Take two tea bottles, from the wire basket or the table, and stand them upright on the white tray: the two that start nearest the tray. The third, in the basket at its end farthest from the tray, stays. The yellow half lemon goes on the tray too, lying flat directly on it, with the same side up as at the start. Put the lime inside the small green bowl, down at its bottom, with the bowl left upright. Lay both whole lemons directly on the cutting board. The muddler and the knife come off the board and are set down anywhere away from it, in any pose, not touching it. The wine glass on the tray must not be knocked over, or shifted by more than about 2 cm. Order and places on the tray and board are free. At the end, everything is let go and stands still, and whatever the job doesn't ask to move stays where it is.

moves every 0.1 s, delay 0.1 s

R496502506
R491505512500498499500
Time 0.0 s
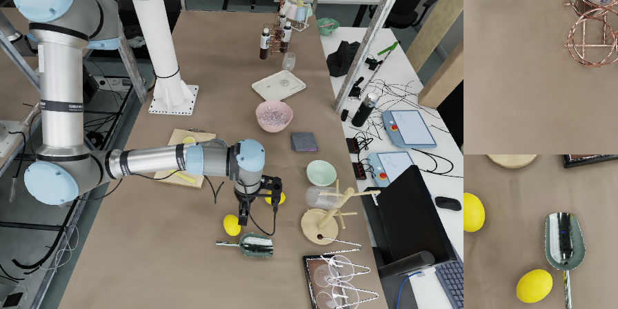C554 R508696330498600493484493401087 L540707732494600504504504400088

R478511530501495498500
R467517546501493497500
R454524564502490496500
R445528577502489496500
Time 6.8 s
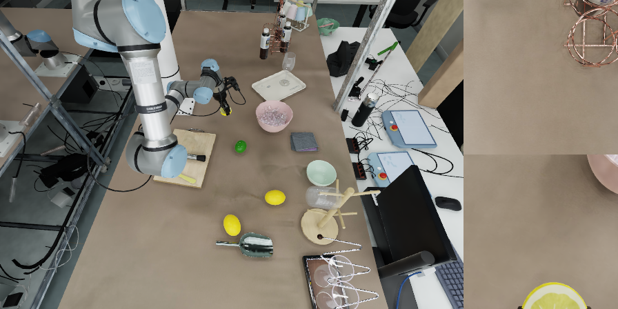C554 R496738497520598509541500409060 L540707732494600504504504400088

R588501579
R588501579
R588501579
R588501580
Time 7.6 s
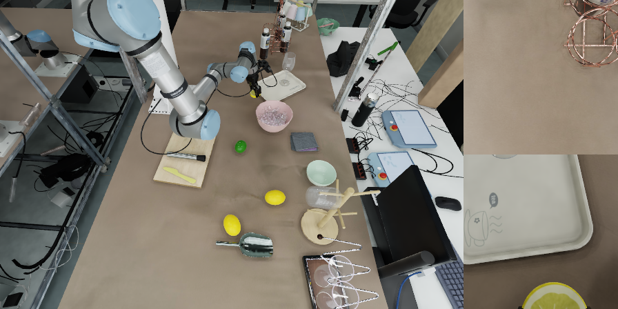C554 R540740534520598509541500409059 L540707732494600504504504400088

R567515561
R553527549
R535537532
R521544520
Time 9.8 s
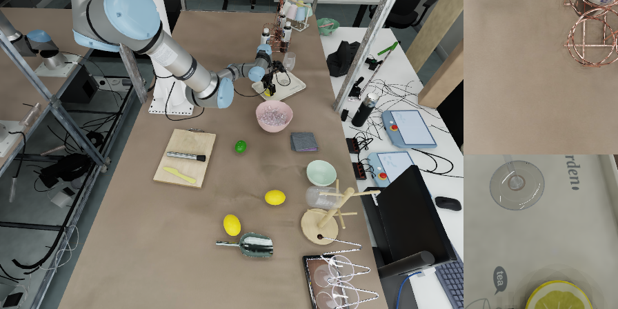C554 R558754551520598509541500409078 L540707732494600504504504400088

R491462488
R478465473500503501500
R464471460500505502500
R447479445499508503500
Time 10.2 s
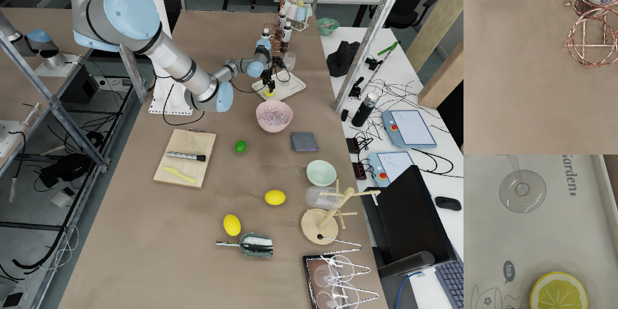C554 R554746549519598509540500408078 L540707732494600504504504400088

R434486433499510503500
R423491426499510504500
R418493421499511504500
R415493418499511504496
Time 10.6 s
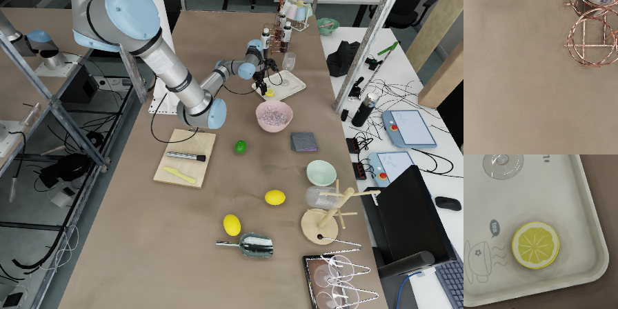C554 R538742534517598507533501406078 L540707732494600504504504400088

R414493417499511504500
R414493417499511504494
R414493417499512504490
R414493418499512504500
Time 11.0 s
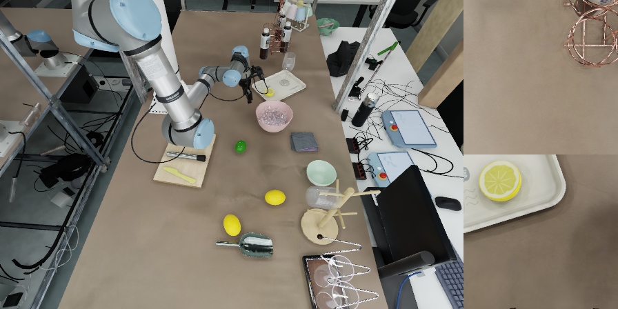C554 R520741518515599505525501403074 L540707732494600504504504400088

R414492418499512504500
R414492418499512504500
R414492418499511504500
R414492418499511504500
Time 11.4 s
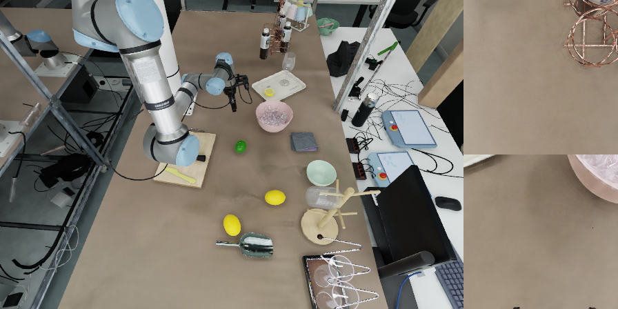C554 R496739497512599503514502401068 L540707732494600504504504400088

R414492418499511504500
R414492419500511504500
R415492419500511504500
R415491419500512504500
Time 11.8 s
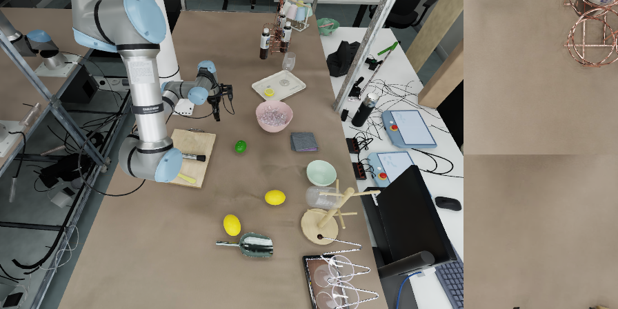C554 R477737480509600502506502400068 L540707732494600504504504400088

R415491419499512504500
R415491419499512504500
R415491419499511504500
R415490419499511504500
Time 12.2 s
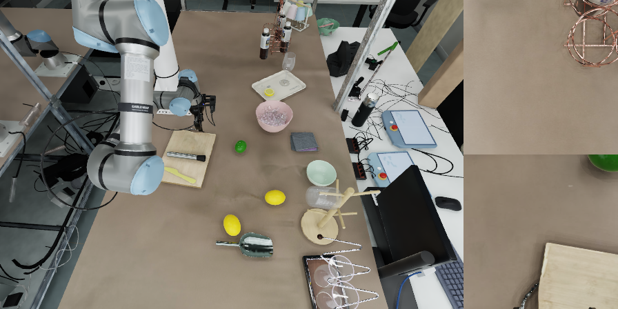C554 R454736459506600501495501400068 L540707732494600504504504400088

R416490419499511504500
R420490423500511504495
R425491427500510504495
R440492441500508503494
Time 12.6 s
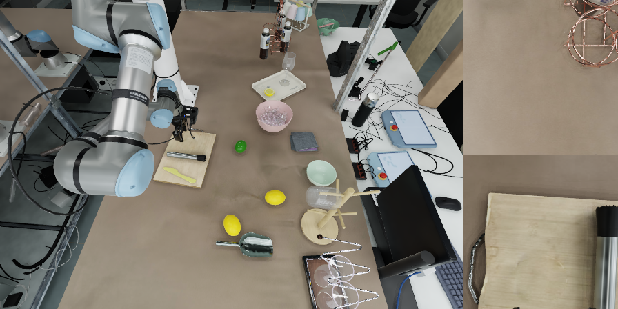C554 R433734441502600500486501401068 L540707732494600504504504400088

R454493454500507503490
R471495469500504502500
R483497481
R492498489
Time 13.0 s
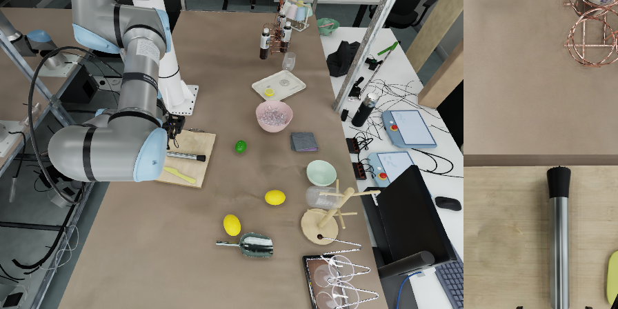C554 R422732431500600501481501402058 L540707732494600504504504400088

R496499494
R499500496499500500505
R500500497499500500505
R500500498500500500505
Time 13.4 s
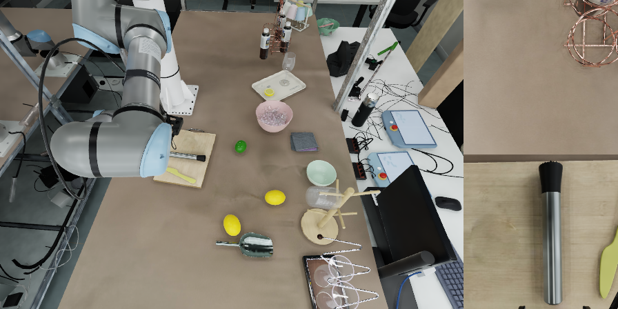C554 R421732430500600501481500402058 L540707732494600504504504400088

R500500498500500500505
hold
hold
hold
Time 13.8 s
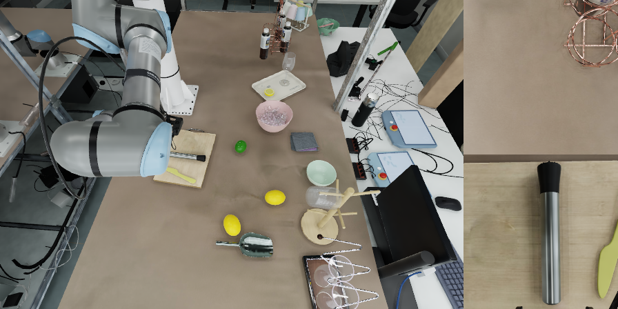C554 R421732430500600501481500402063 L540707732494600504504504400088

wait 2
R507503499
R513505498
R530511496
R545517494500499499500
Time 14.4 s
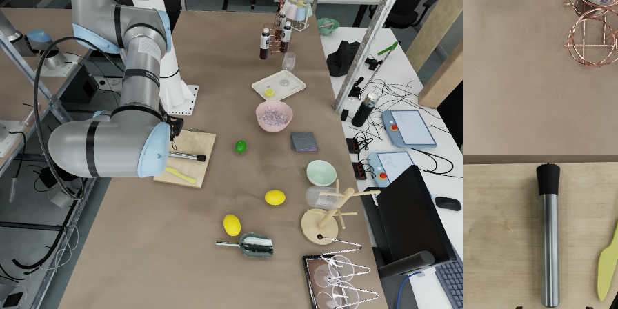C554 R422733429500600500481500402063 L540707732494600504504504400088

R555524493
R561529492500498499500
R551536493
R539540495
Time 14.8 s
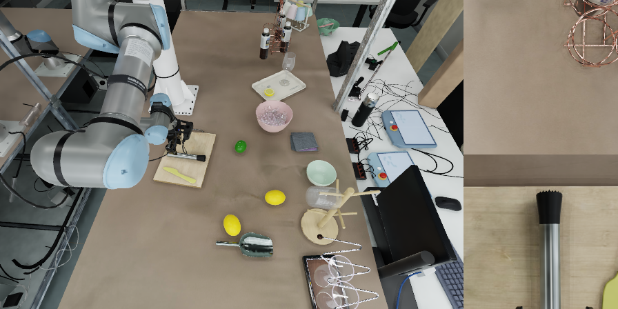C554 R433738427500600500482500402063 L540707732494600504504504400088

R525538498
R515535500
R508529501
R504524502
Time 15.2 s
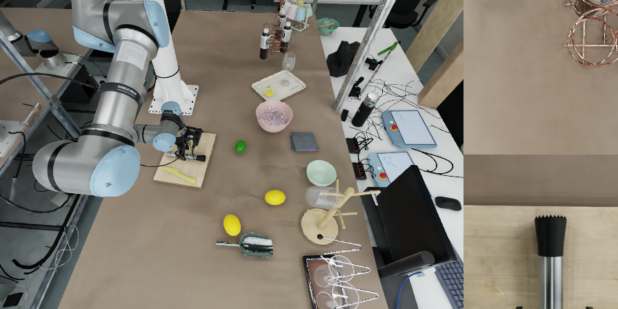C554 R441748425500600500483500402063 L540707732494600504504504400088

R503517502
R502510502
R501505502500500500460
R501502502500500500460
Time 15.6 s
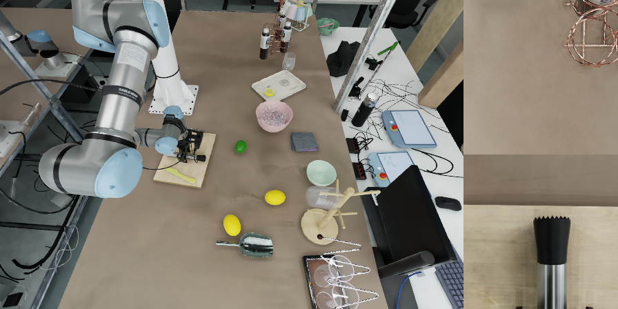C554 R441752425500600500483500402063 L540707732494600504504504400088

R501501501500500500460
hold
R501500501500500500462
R501500501500500500477
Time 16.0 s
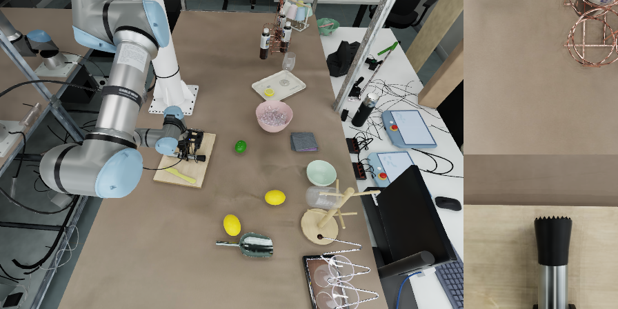C554 R441752426500600500483500402028 L540707732494600504504504400088

R501500500500500500481
R500500500500500500481
R500492500500500500473
R500484500500500500473
R500467495500500500473
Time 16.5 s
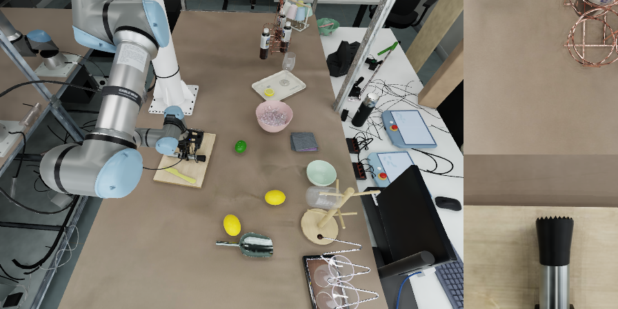C554 R442752426500600500483500402028 L540707732494600504504504400088

R501452489
R504454469
R507461451
R511475428
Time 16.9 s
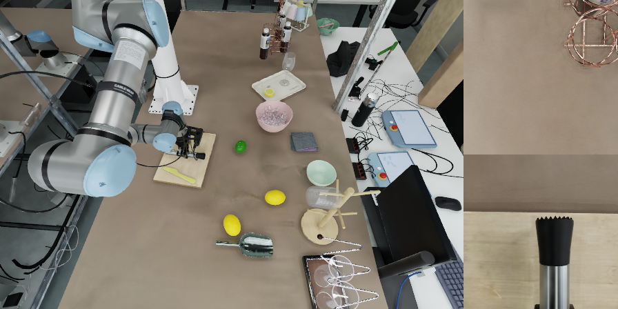C554 R442742421500600500483500402028 L540707732494600504504504400088

R515486409
R517495395
R518500386
R517503385
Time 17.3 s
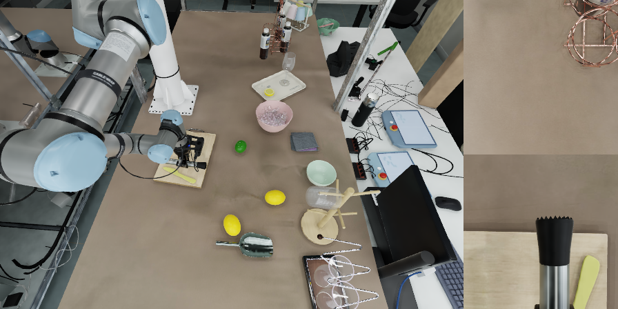C554 R446739400500600500483500402028 L540707732494600504504504400088

R516505387
R513517405
R510528422
R506538448
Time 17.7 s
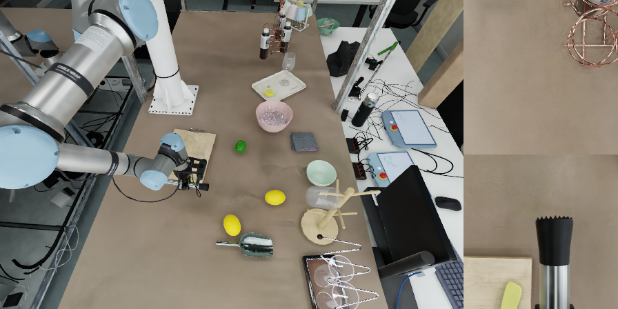C554 R449742374500600500483500402028 L540707732494600504504504400088

R504545469
R502541484
R501535493
R500524497
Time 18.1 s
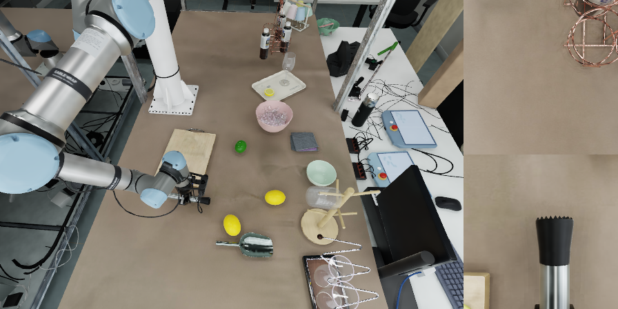C554 R450752366500600500483500402028 L540707732494600504504504400088

R500515500
R500508500501500500525
R500504501501500500525
R500502501501500500525
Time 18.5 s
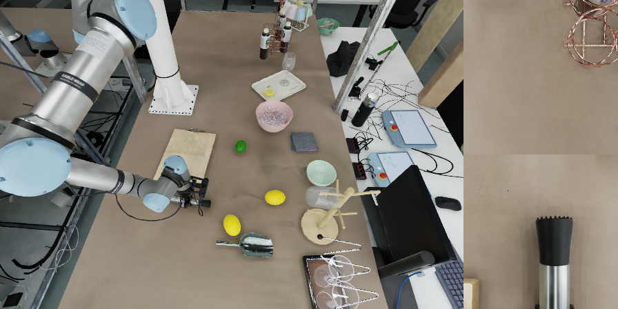C554 R450756366500600500483500402028 L540707732494600504504504400088

R500501501500500501525
R500500501500500501516
hold
hold
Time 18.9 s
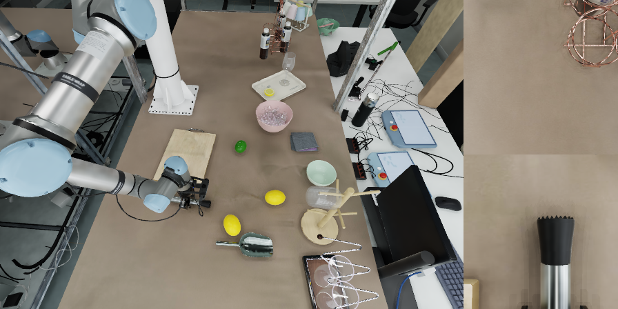C554 R450756366500600500483500402053 L540707732494600504504504400088

hold
hold
hold
hold
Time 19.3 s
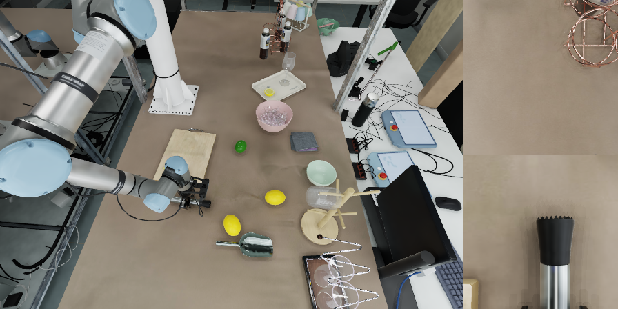C554 R450756366500600500483500402053 L540707732494600504504504400088

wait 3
R500493499
R500486499
R497471502
R494458503
R484456517500504500500
R474459529500507500500
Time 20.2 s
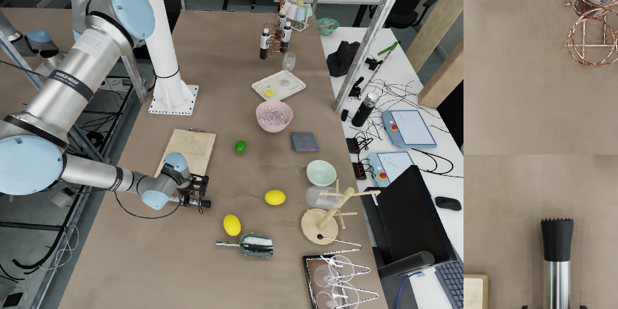C554 R449749367500600500483500402053 L540707732494600504504504400088

R461465545500511500495
R450471558500514500495
R445474566500516500493
R442476570500516500490
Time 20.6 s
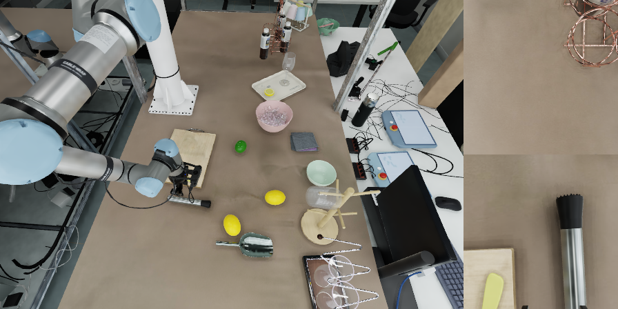C554 R442741377500600500475500403050 L540707732494600504504504400088

R440477572500517500495
R439478574501517500500
R441479572501516500495
R443480570501516500500
